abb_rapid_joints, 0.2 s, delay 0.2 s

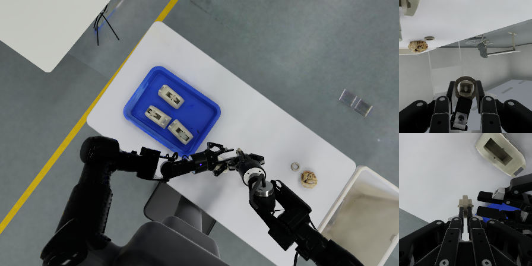R joints 79 -9 -19 85 118 -25 31, 351 -14 174, 26 26 -93, -70 71 0, 8. L joints -30 14 6 -73 141 28 28, 332 13 146, 70 -65 -29, 70 71 12, 30. Camera 306 148 1003, 3 2 -100, 56 -83 0
T_ROB_R: MoveAbsJ [78.6,-9.1,-19.0,84.9,118.2,-24.6,31.2], vmax, fine, tool0;
T_ROB_R: g_MoveTo 7.9;
T_ROB_L: MoveAbsJ [-29.9,13.7,5.6,-72.9,140.9,28.4,27.6], vmax, fine, tool0;
T_ROB_L: g_MoveTo 29.9;

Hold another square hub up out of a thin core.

T_ROB_R: MoveAbsJ [80.7,-7.7,-20.7,84.0,120.7,-24.7,30.5], vmax, fine, tool0;
T_ROB_R: g_MoveTo 1.3;
T_ROB_L: MoveAbsJ [-31.6,12.5,7.5,-71.9,142.2,27.4,30.2], vmax, fine, tool0;
T_ROB_L: g_MoveTo 28.8;
